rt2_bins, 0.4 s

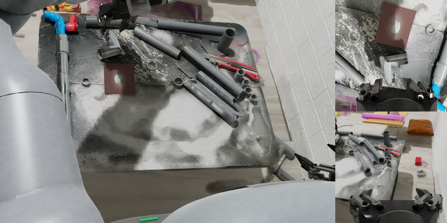R 290 -343 105, 77 20 -60, 23 -97 -2, 97. L 653 97 54, 19 6 -98, -24 97 1, 44. Camera -6 209 841, 46 -25 -85, -12 -97 22

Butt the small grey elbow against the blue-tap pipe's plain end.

0 128 128 128 128 128 128 0 130 125 124 128 126 129 137
